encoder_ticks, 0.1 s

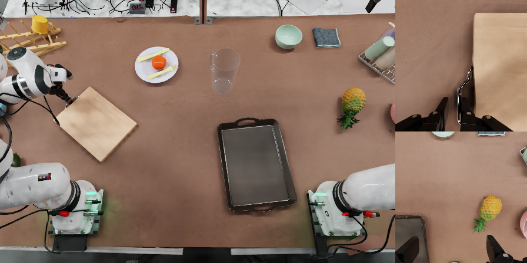R joints 4 -1 -8 -90 1 83 -7, 520 -545 477, -10 1 -99, 8 -100 -2, 89. L joints 11 20 5 -140 -4 161 56, 463 668 18, 1 1 -100, -61 -79 -1, 20. Camera -89 14 1026, 36 2 -93, 0 -100 -2
2099,2040,1959,1028,2063,2993,1969,89,2171,2275,2102,452,2007,3884,2685,20

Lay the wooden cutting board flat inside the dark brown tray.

2099,2040,1959,1028,2063,2993,1969,89,2176,2317,2095,483,2000,3888,2690,21
